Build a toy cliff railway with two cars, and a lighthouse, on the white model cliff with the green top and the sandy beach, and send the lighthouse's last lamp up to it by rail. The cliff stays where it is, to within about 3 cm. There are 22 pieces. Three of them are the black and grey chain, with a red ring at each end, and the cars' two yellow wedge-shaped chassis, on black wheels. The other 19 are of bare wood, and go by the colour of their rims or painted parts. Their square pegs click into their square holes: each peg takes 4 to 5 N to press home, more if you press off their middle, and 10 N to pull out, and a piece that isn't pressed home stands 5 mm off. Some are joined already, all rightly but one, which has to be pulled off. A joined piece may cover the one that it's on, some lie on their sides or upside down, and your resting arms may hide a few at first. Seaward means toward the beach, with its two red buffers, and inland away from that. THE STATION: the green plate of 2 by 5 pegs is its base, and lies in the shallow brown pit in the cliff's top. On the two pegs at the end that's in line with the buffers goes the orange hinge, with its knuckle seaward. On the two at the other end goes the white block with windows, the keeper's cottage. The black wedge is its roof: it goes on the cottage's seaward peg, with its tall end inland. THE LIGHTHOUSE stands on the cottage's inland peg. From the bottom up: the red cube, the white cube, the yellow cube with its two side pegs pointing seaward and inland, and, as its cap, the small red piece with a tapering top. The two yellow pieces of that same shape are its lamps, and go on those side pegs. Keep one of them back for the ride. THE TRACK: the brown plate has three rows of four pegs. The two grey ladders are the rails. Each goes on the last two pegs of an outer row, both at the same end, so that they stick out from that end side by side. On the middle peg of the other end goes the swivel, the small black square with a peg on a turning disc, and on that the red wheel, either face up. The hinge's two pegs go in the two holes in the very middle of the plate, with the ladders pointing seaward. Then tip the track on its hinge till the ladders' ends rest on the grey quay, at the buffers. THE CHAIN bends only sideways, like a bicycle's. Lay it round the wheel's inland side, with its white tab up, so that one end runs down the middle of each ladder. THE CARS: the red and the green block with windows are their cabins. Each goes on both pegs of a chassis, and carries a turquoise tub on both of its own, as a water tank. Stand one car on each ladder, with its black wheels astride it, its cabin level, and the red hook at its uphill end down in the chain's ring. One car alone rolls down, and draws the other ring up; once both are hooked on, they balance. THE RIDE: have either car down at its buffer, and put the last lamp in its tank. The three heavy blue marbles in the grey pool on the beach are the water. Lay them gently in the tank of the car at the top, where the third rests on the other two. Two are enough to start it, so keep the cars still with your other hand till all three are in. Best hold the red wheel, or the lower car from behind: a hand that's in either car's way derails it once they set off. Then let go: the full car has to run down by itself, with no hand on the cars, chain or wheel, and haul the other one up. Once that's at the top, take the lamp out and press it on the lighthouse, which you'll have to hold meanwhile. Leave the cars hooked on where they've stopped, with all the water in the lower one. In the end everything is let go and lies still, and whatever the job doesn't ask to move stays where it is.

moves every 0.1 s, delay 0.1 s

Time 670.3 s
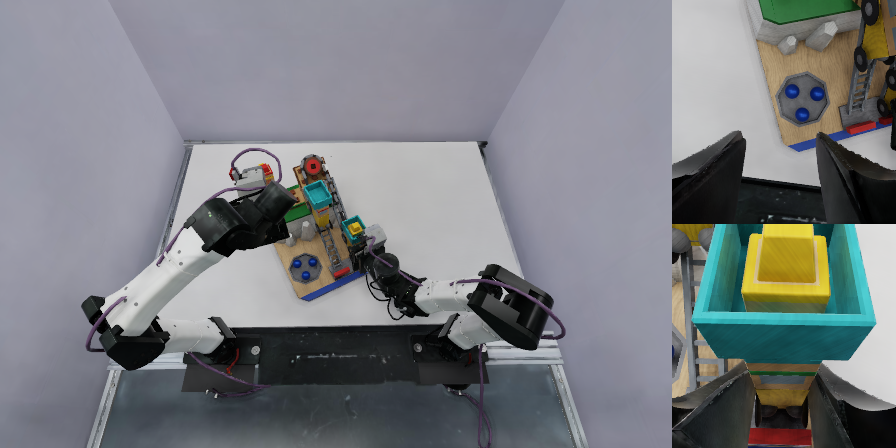C559 R516710364456522587589499545031 L462666351494575566597488523052

L514529500498497499500
L517541498495498501500
L515535498496499501500
L516534499496498501500
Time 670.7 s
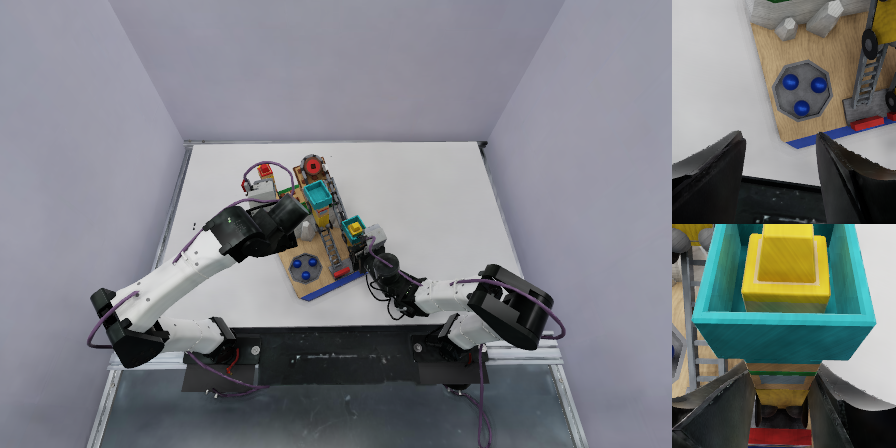C559 R516710364456522587589499545031 L466677349492578562597490524052

L517536498496499500500
L519542496494499501500
L515537497495499501500
L517536497494499500500
